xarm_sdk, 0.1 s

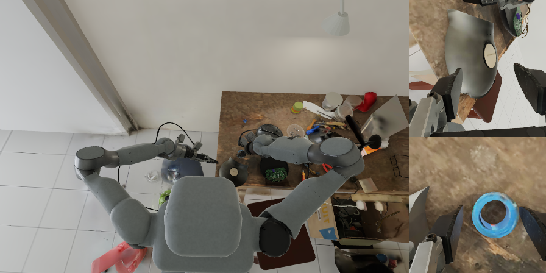R 456 -199 19, 21 18 -96, 65 -76 0, 58. L 366 -38 89, -12 -87 -49, -29 -44 85, 51. Camera -22 -10 1233, 43 3 -90, 4 -100 -1
right.set_servo_cartesian([455.6, -199.0, 18.8, -179.7, -16.0, 40.2])
right.set_gripper_position(488)
left.set_servo_cartesian([365.9, -38.1, 88.5, 119.8, -11.4, -14.2])
left.set_gripper_position(429)

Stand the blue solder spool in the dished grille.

right.set_servo_cartesian([455.9, -200.5, 17.8, -179.8, -16.1, 40.5])
right.set_gripper_position(332)
left.set_servo_cartesian([365.8, -38.1, 88.5, 119.8, -11.4, -14.2])
left.set_gripper_position(440)
